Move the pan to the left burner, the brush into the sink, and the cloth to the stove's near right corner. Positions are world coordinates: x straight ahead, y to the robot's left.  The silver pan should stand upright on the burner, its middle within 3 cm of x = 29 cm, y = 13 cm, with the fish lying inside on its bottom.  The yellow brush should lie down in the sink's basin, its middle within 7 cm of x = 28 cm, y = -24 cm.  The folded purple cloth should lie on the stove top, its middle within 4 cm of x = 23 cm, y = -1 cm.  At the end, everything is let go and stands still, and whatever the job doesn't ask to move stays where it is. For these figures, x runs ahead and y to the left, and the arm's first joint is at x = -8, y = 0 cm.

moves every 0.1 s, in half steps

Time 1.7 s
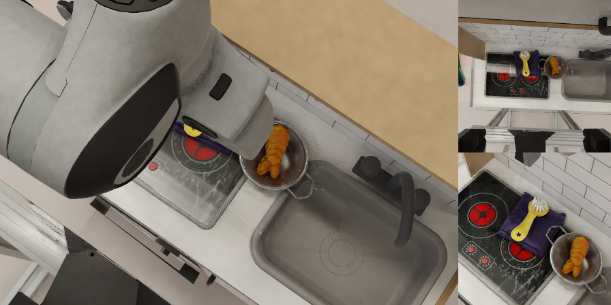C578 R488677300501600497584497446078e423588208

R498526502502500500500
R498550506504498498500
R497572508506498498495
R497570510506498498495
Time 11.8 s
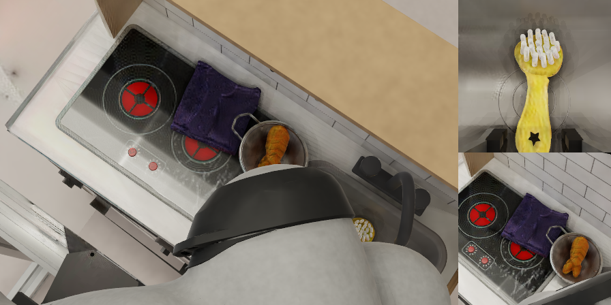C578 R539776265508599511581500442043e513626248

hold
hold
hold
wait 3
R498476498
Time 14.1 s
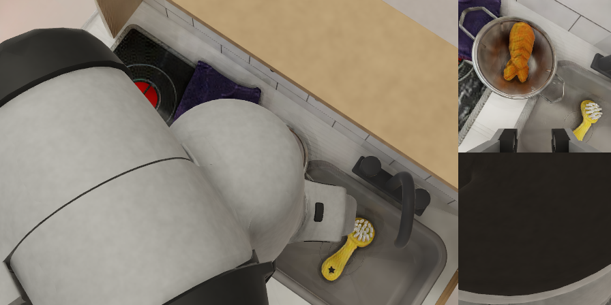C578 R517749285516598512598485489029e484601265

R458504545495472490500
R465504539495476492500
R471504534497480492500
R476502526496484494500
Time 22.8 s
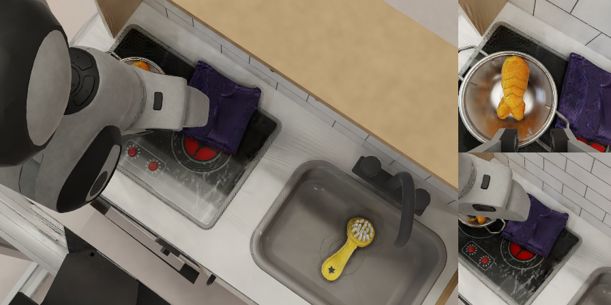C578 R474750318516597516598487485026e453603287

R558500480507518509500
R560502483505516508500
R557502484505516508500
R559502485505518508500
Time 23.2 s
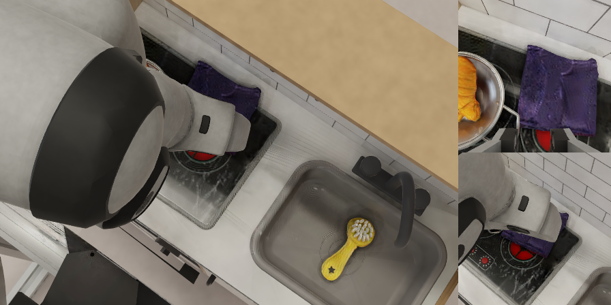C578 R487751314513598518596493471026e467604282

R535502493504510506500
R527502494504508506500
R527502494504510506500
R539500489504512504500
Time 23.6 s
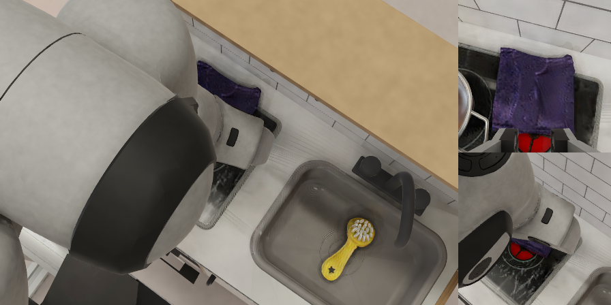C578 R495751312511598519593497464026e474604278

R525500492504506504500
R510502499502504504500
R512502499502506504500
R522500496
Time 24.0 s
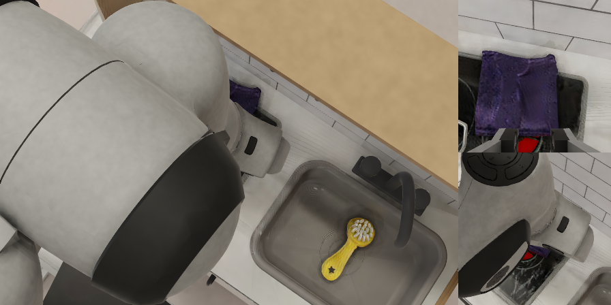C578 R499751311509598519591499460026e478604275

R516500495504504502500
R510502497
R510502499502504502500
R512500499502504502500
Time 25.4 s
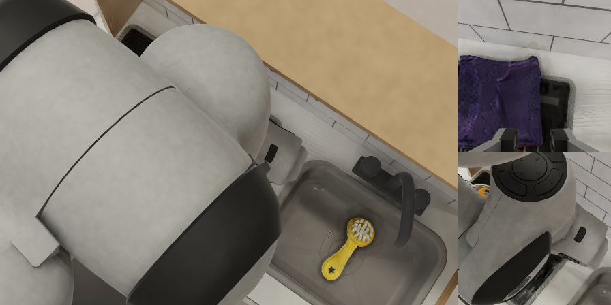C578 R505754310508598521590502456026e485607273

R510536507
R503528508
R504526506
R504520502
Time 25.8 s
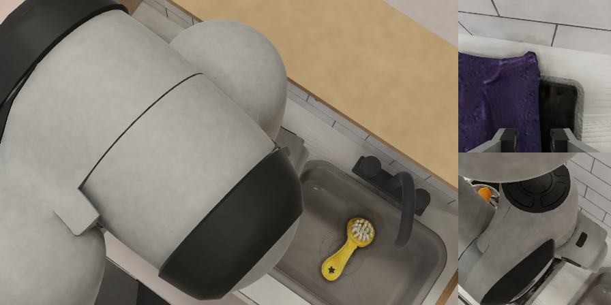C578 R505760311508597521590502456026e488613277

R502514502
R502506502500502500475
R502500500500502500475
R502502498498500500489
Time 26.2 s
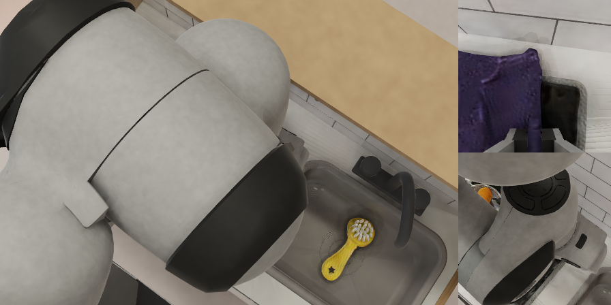C578 R506762312508597521590502456009e489615278

R500500498500500500492
R500500498500500500492
R500500498500500500492
R500484496
R501468492
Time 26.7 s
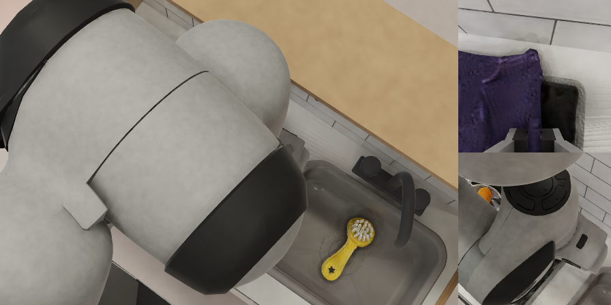C578 R506760311508597521590502456009e488613277

R499450486
R499444484
R497444484
R499444486
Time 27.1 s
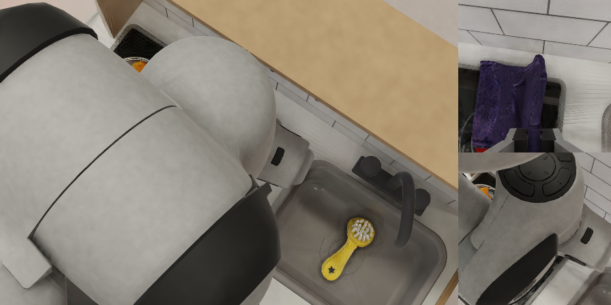C578 R506749308508597521590502456009e484604269

R497466492
R498488498
R498504502
hold
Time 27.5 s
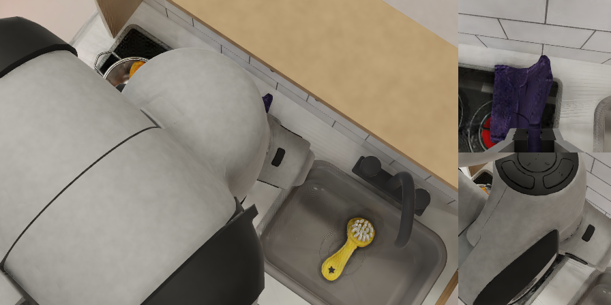C578 R506747308508598521590502456009e481601266

hold
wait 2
R479500486496506502492
R460504473490510503492
R449508456488510503492
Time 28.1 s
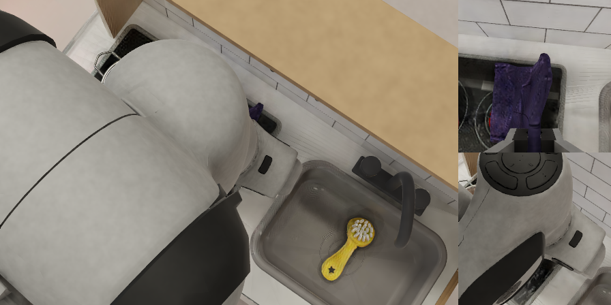C578 R500748304507598516588502452009e479600268

R458510451490510501492
R473516438492508501492
R477518436494506502492
R486526443
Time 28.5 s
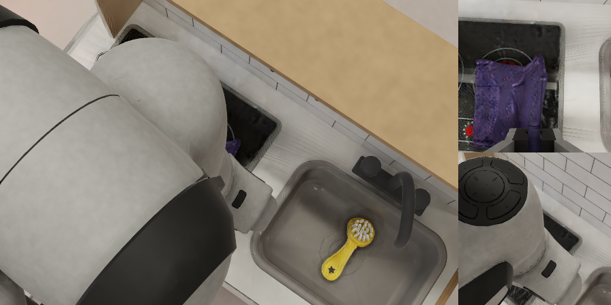C578 R494751292506599510585500447009e478601270

R496528452498502500492
R501526464
R506522478498502500492
R507520487
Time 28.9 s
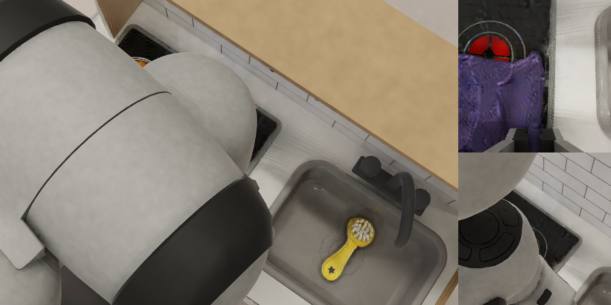C578 R494756285506599509584500446009e484606272

R511522489
R509520491
R507514490
R507512492
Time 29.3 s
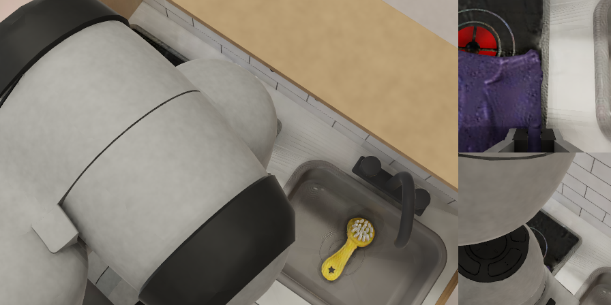C578 R495759284506599509584500445009e487610274

R508512495
R508514497
R506512496
R502506498500500500519
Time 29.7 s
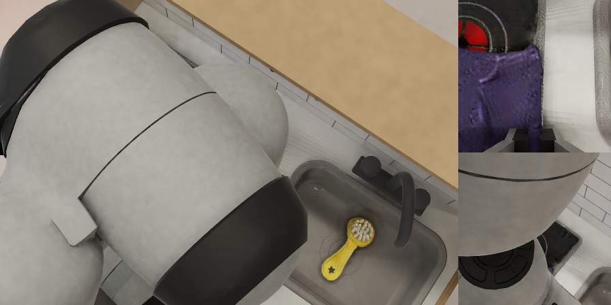C578 R496761283506599509584500445009e489612274

R502504498500500500519
R502502498500500500519
hold
hold
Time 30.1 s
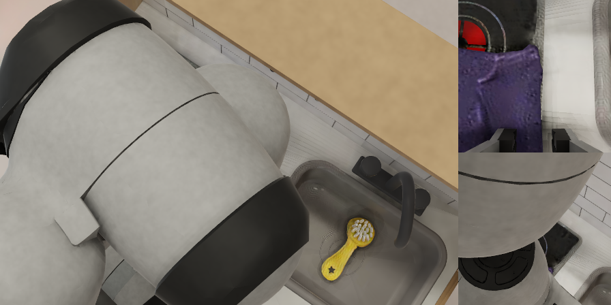C578 R497761283506599509584500445028e490612274

hold
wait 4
R498486500
R498472498
R496454496
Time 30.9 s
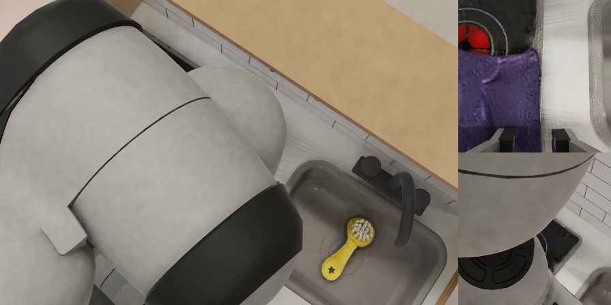C578 R497758283507599509584499445027e487609272

R494448494
R494448494
R494450494
R496470498
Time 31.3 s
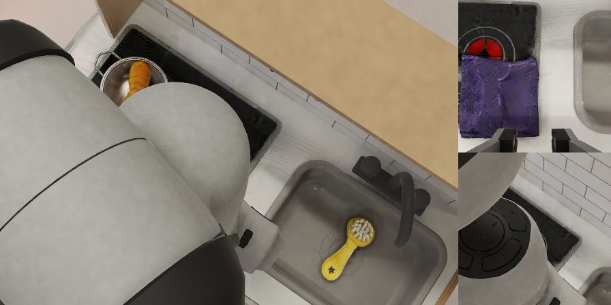C578 R496748282507599509584499446027e480599265

R496490498
R498504500
hold
hold
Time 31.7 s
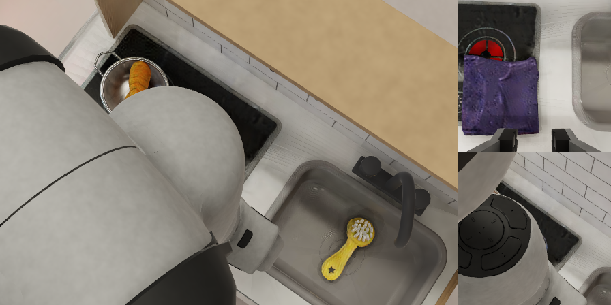C578 R496748282507599509584499445027e479597263

hold
hold
hold
hold
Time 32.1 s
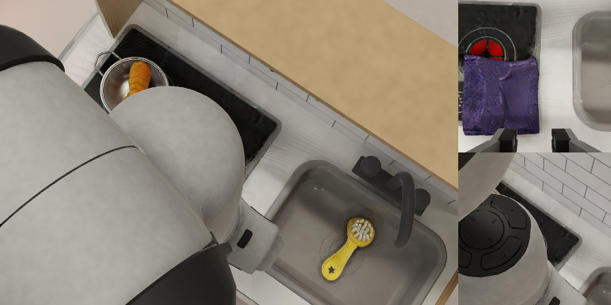C578 R496748282506599509584500445027e479597263

hold
hold
hold
hold
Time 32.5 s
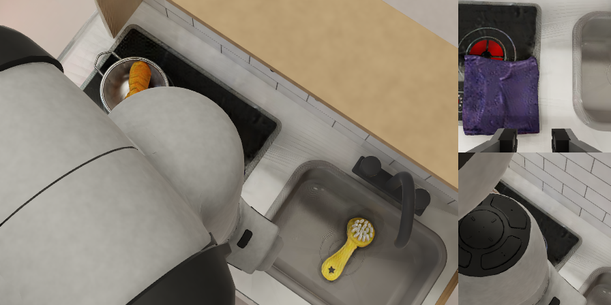C578 R496748282506599509584500445027e479597263

hold
hold
hold
hold
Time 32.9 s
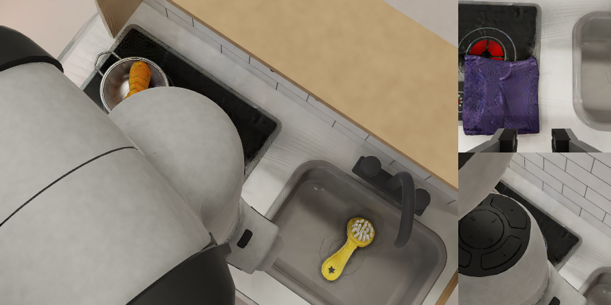C578 R496748282506599509584500445027e479597263

done
